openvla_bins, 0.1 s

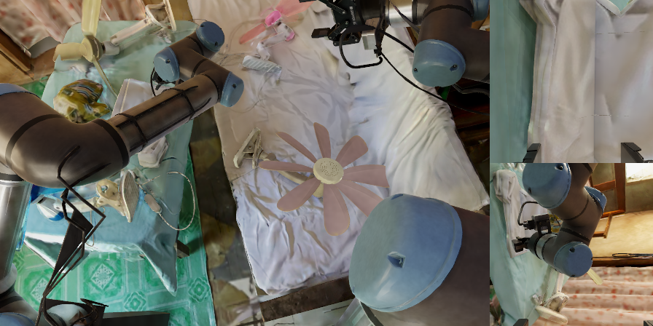R 132 -314 738, -83 -13 55, -42 -51 -75, 88. L -249 -234 1117, -54 29 80, -84 -30 -46, 65. Camera 1030, -6 -38 -92

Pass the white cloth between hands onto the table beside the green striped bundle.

128 128 128 128 128 128 254 130 122 114 129 126 127 246
